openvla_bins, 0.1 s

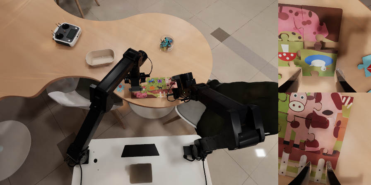R 233 2 853, -7 4 100, 98 -20 7, 23. L -24 -57 870, 1 47 88, -100 5 -2, 51. Camera 805, -1 -39 -92

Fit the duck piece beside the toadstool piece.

128 128 128 128 128 128 65 128 128 128 128 128 128 131
